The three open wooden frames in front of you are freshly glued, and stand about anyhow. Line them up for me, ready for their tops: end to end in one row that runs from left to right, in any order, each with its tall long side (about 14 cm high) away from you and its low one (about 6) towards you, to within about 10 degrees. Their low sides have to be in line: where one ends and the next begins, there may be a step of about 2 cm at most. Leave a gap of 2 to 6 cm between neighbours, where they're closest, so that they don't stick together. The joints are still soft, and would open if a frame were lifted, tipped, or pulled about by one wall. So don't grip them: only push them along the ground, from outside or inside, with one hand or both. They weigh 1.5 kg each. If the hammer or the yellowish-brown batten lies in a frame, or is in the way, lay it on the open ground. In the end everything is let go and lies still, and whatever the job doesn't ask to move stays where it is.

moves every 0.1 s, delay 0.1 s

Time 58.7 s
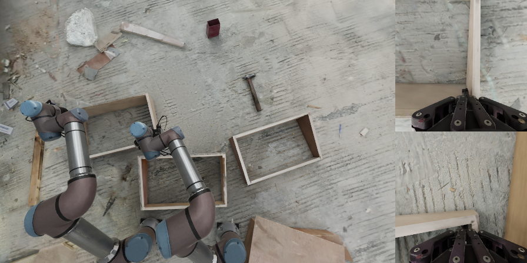C579 R426772289499600500516500401000 L305754321492598517404497473000

R480502496499497501500 L475500485
R480502496499497501500 L475500485
R480502496500497501500 L475499485500497501500
R480502496500497501500 L475499485
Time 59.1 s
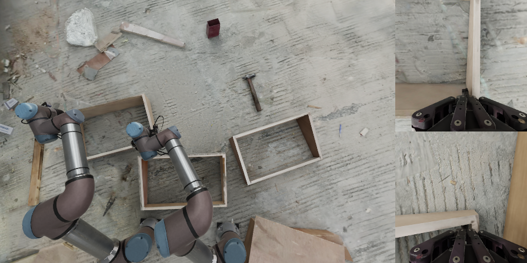C579 R421772288498600499518500402000 L300754318491598516404496472000

R481502496 L476499485
R480502496500497501500 L476499485500498501500
R481502496 L476499484500498501500
R480502495499497501500 L476499484
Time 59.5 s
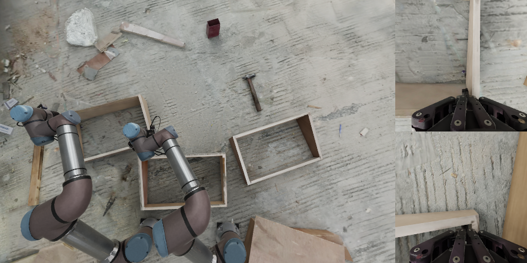C579 R417772287497600499520500402000 L294753315491598516405496470000

R480502495499497502500 L476500484500497500500
R480502494499497502500 L476500484
R480502494499497502500 L476500484
R481502493499497502500 L476500483500498501500
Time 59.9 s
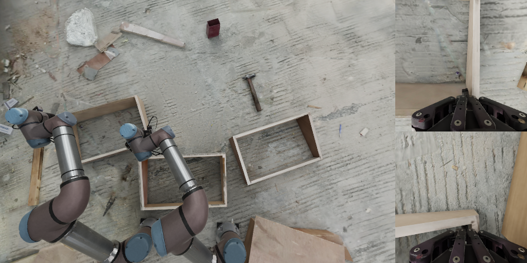C579 R412772286496600499522500403000 L289753312490598516405496468000

R481502492499497502500 L477499483
R481502491499497502500 L477499483
R480502490499497502500 L477499482500498501500
R480502489499497502500 L477499482
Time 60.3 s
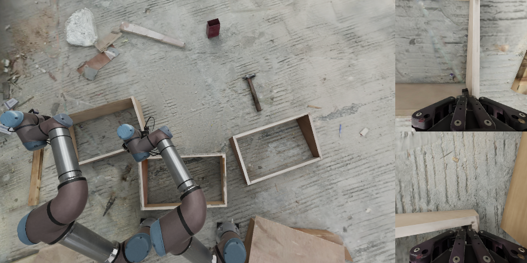C579 R407772284494600498525499403000 L285753308490598516406495467000

R480502487498497502500 L477499482
R481502486498496502500 L478499482
R481502484497496502500 L479499482
R481502484497496502500 L479500482
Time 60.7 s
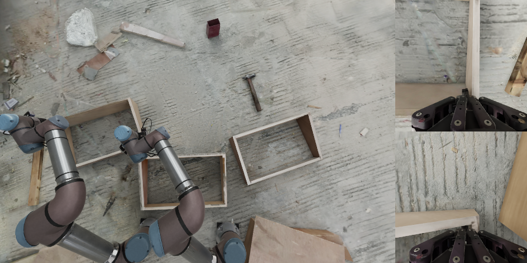C579 R403772282492600497527499404000 L280753305489598516406495466000

R482502482497496502500 L480500483
R483502481497496503500 L481500484499501501500
R483502480497496503500 L482500484
R484502480497496503500 L483500485
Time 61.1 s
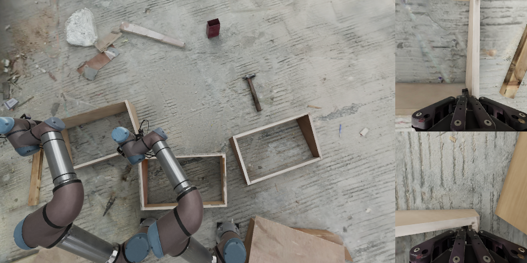C579 R399772277490599494530497405000 L276753301489598516406495466000

R485502479496496503500 L485499486500502501500
R486501478496496502500 L486499486
R486501478496496502500 L487500487500502501500
R486501477496496502500 L488499488500502501500
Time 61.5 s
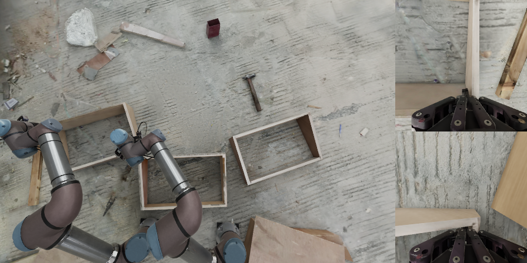C579 R395772273488599491533495406000 L273753298489598516406494468000

R487501477496496502500 L488499488500503501500
R487500477496496502500 L489499488499503501500
R488500477496496502500 L490499489500503501500
R488500476496496502500 L491499490500503501500
